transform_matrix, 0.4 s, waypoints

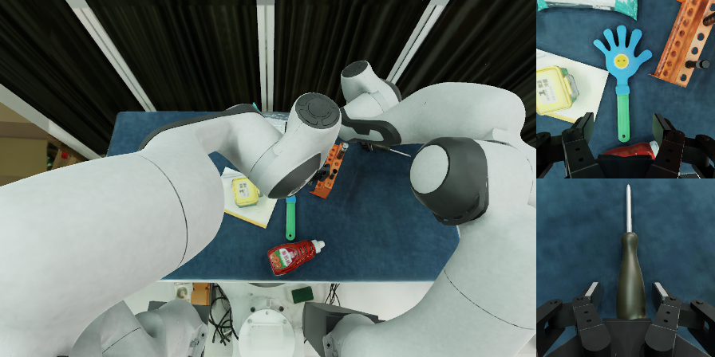R 634 -327 22, -12 -44 -89, -97 25 1, 56. L 392 -54 207, 6 0 -100, -2 -100 0, 62. Camera 118 6 872, 38 2 -93, 7 -100 0
right matrix: -0.218 -0.968 -0.121 0.634 -0.865 0.249 -0.435 -0.327 0.452 0.010 -0.892 0.022; gripper: 0.056
left matrix: 0.998 -0.022 0.062 0.392 -0.022 -1.000 -0.005 -0.054 0.062 0.003 -0.998 0.207; gripper: 0.062

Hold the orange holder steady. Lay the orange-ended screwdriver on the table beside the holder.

right matrix: -0.219 -0.968 -0.123 0.636 -0.863 0.251 -0.438 -0.319 0.455 0.010 -0.891 0.090
left matrix: 0.998 -0.022 0.067 0.395 -0.022 -1.000 -0.006 -0.057 0.067 0.004 -0.998 0.208; gripper: 0.061
